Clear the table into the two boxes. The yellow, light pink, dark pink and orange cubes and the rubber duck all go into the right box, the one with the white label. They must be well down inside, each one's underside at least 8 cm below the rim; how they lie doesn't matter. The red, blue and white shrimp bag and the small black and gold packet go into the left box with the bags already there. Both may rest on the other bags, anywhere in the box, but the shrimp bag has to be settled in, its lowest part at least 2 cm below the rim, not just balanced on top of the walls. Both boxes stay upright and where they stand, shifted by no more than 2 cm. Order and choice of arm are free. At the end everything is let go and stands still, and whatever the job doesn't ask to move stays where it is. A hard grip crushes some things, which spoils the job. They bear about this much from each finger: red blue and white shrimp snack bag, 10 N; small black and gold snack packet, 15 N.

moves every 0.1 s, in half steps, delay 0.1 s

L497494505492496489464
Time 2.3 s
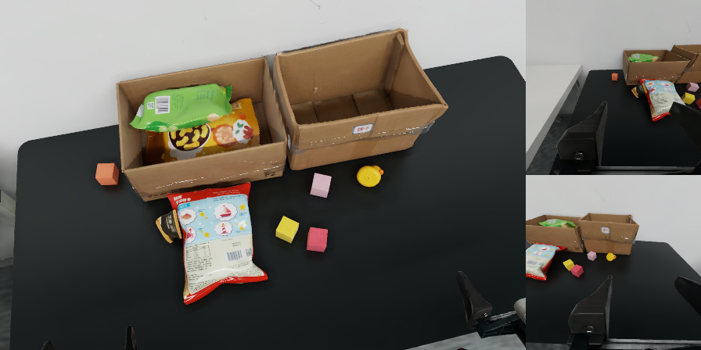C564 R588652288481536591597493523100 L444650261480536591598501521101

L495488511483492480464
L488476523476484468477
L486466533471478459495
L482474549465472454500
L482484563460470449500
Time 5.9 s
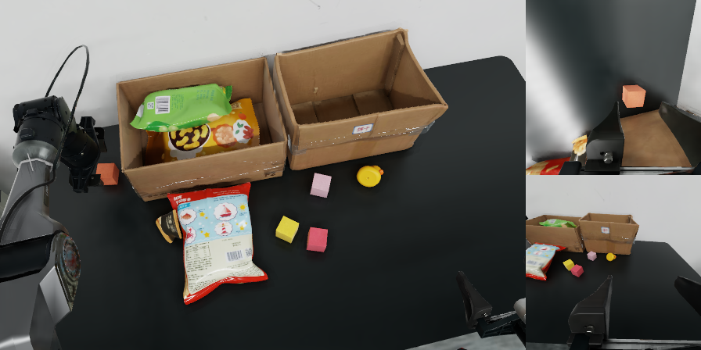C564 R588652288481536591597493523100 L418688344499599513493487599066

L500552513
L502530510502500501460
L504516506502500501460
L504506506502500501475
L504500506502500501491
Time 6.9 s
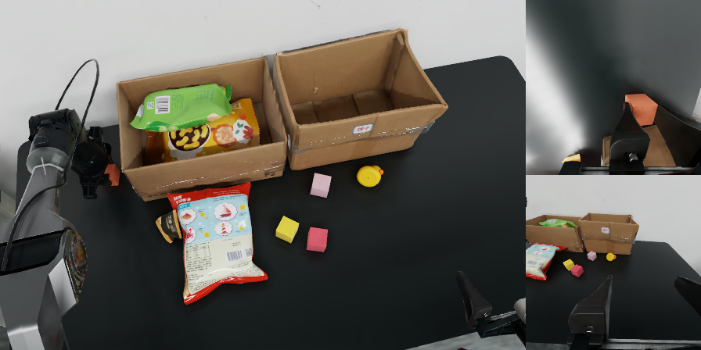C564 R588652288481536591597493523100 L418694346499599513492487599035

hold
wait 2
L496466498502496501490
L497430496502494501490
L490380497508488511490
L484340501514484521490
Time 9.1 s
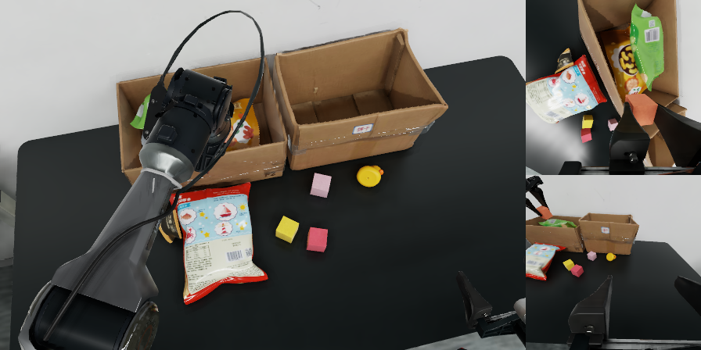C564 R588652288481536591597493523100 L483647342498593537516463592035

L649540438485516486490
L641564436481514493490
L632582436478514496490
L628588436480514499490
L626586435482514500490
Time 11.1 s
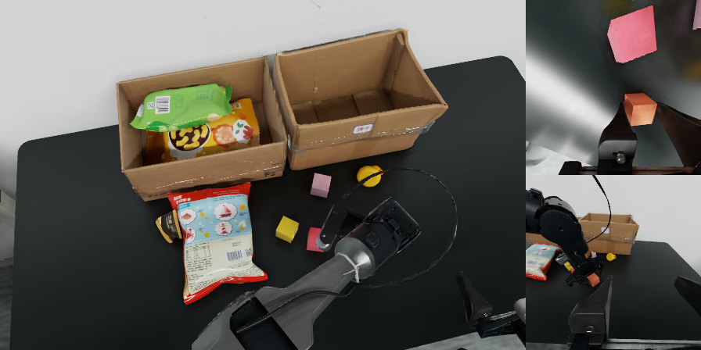C564 R588652288481536591597493523100 L550694308506599513544486589050

hold
hold
L499496502
L499496502
L499496502
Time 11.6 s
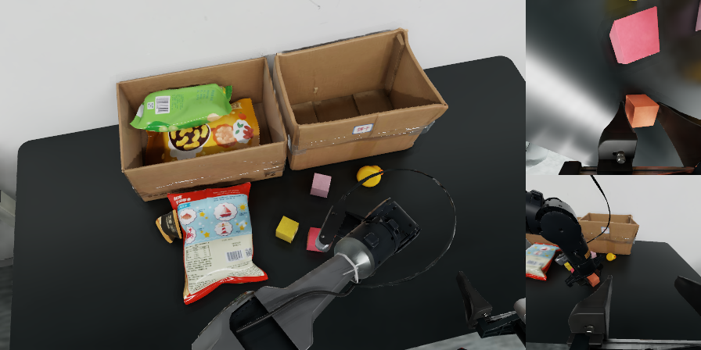C564 R588652288481536591597493523100 L550695307506599512543486589050

L502496501
hold
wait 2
L504460496500502496500
L506422492501504494500
L464410505490498488500
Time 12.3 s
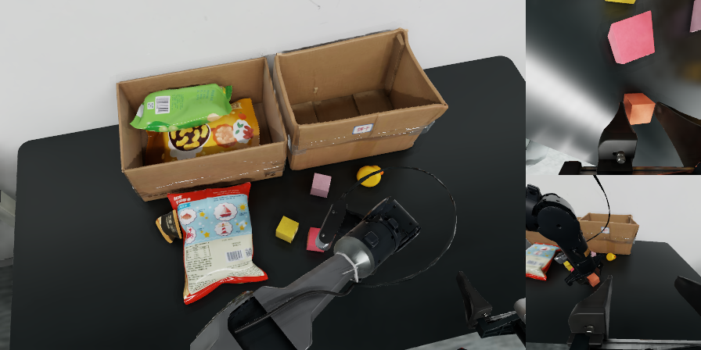C564 R588652288481536591597493523100 L551689308508599514543484589050

L420420514480492486500
L369450520469486482500
L344470518463482480500
L338476511465482476500
L343472507469480471500
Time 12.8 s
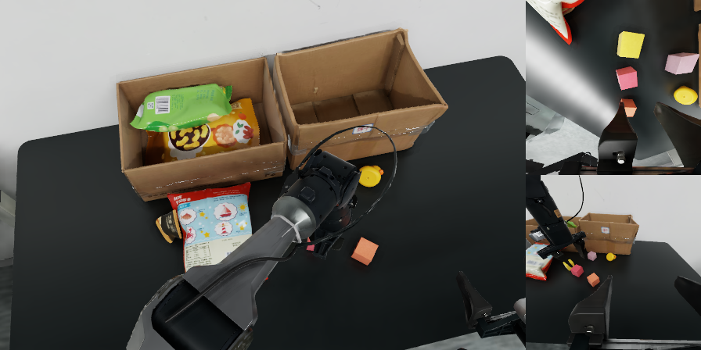C564 R588652288481536591597493523100 L526676313521598498530495595050

L347468502478480469460
L351466500483478467460
L349470494489476468463
L348472492493472470482
L347476489499468470500
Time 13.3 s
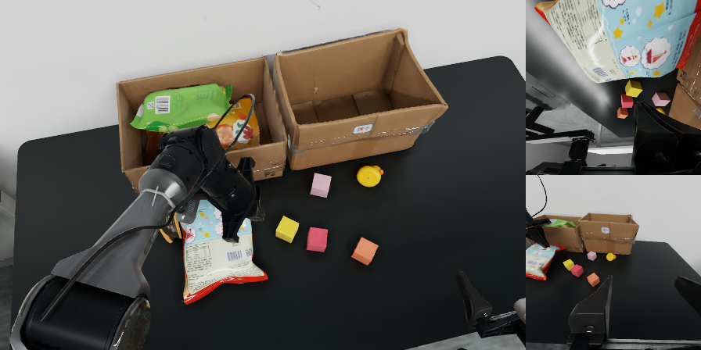C564 R588652288481536591597493523100 L496670314541591494512501599001

L348478487504466473500
L346486486509456473500
L345492493512446475500
L348510505513430473500
L352524516512418472500
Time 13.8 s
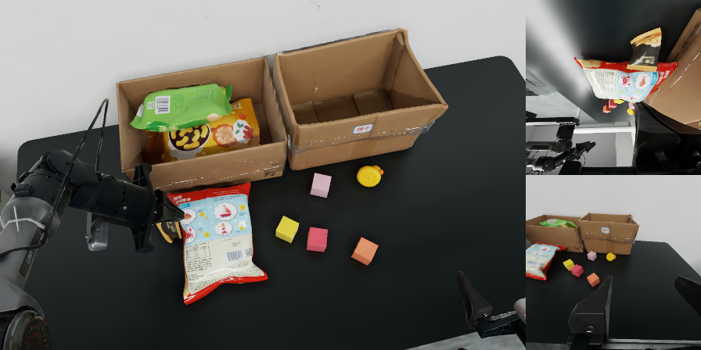C564 R588652288481536591597493523100 L458666312556581517473498596000

L394552534508426475500
L431572549504438478500
L481582547503464486500
L508578533500482491500
L515552519500494496500
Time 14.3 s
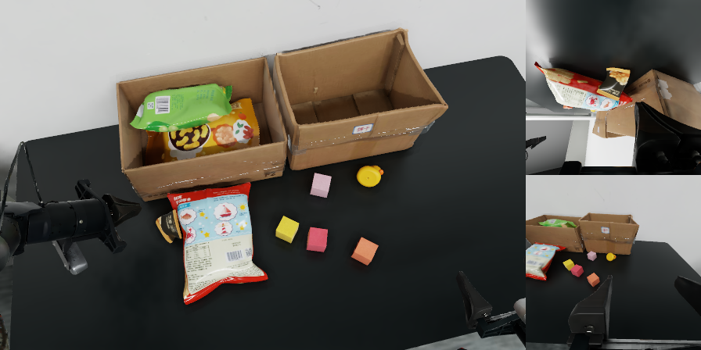C564 R588652288481536591597493523100 L443678320553572544437499578000

L514530507
L512516499
L511512496
L509512495
L509512495
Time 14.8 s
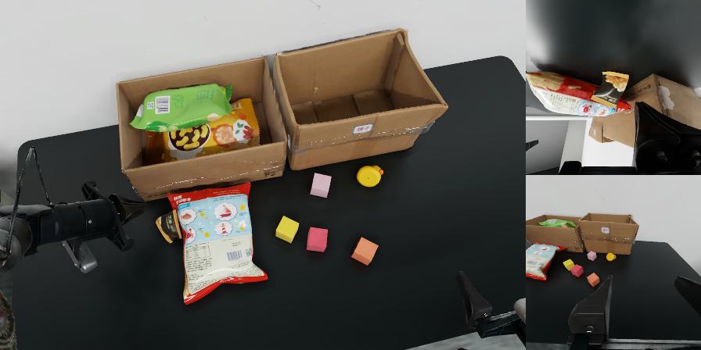C564 R588652288481536591597493523100 L444680321553572544437499577000

L508510497
L506506496
L504504497
hold
hold
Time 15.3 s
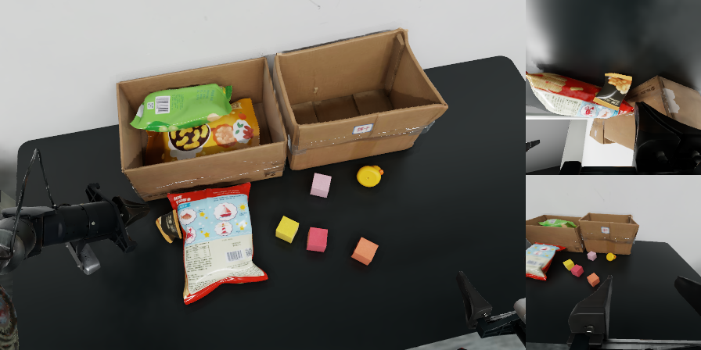C564 R588652288481536591597493523100 L445682320554572543437500578000

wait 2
L509520509
L520538519
L525552526
L523554529
L515542528
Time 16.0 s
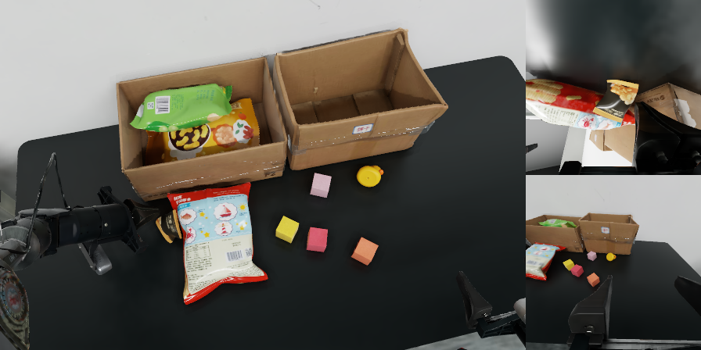C564 R588652288481536591597493523100 L449689322555572542437502578000

L511532523
L507516504
L505506485
L503500470
L503498463
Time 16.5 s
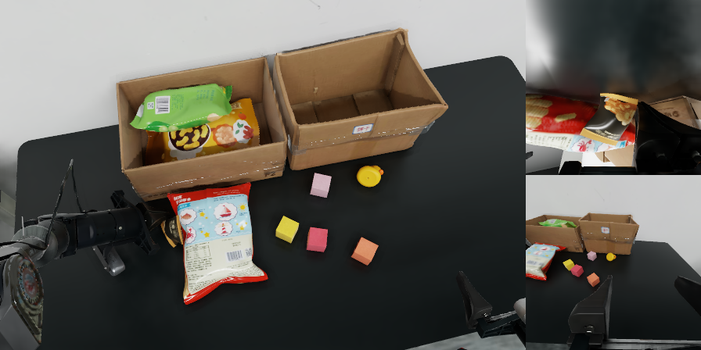C564 R588652288481536591597493523100 L452696321555572542438502578000

L500492464
L499490466
L497490465
L497490465
L497492465
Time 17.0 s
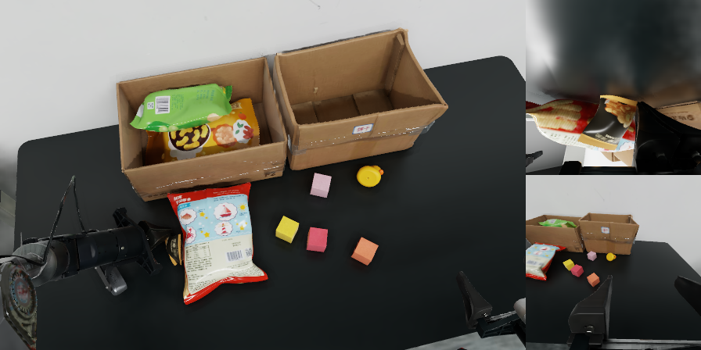C564 R588652288481536591597493523100 L454696313555572542438502578000

L498492463
L495492478
L495490493
L486480511
L479468519
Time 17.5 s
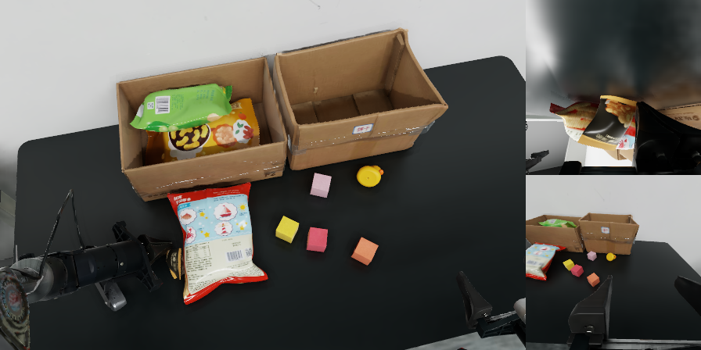C564 R588652288481536591597493523100 L455696307555572542438502578000

L476446513
L476428504
L479414494
L479408488
L481416488501502498540
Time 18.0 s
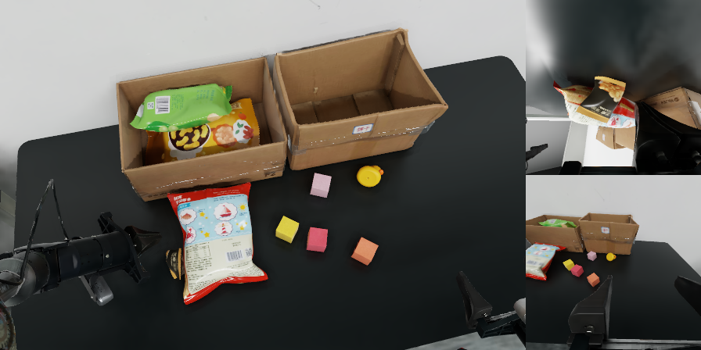C564 R588652288481536591597493523100 L450683308554572543437501578000

L485426490500502500540
L490452493500502500540
L493470496500502500528
L494484499502502501514
L495486502502502501505
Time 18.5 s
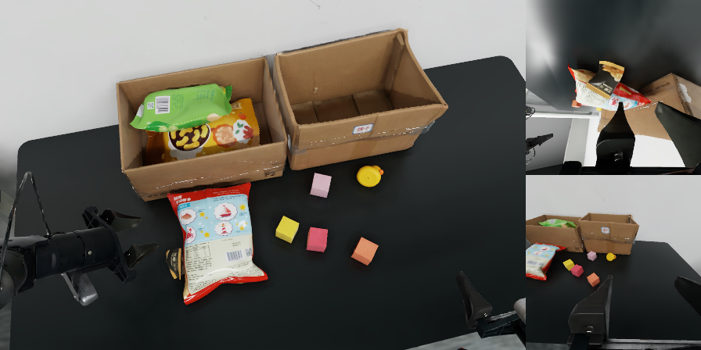C564 R588652288481536591597493523100 L449676306555572542437502578055

L495488502
L495488502
L495490502
L497494501
hold
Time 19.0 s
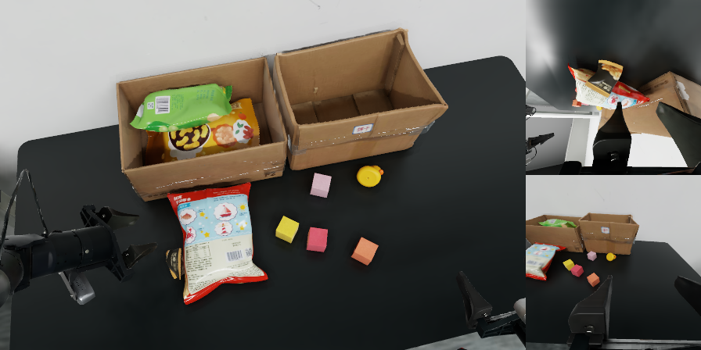C564 R588652288481536591597493523100 L448674307555572543438501578057

hold
hold
L502502496510516507460
L503504495519532516460
L505506489532554525460
